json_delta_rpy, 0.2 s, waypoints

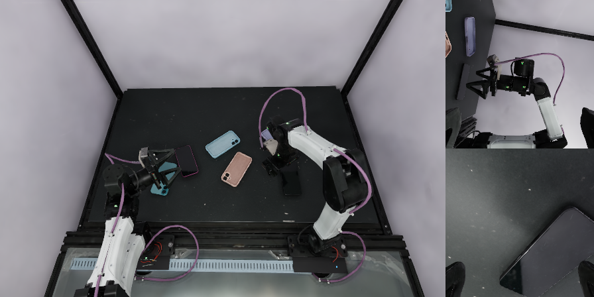R 278 -192 71, -4 -1 -100, 61 -80 -1, 93. L 220 184 233, 57 -82 -4, 15 5 99, 93. Camera -156 -1 940, 52 3 -86, 1 -100 -3

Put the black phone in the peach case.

{"right": {"position": {"x": 1.9, "y": -22.0, "z": 12.3}, "rotation": {"roll": 0.8, "pitch": -1.5, "yaw": -17.0}}, "left": {"position": {"x": 0.0, "y": 0.0, "z": -0.1}, "grip": 1.00}}
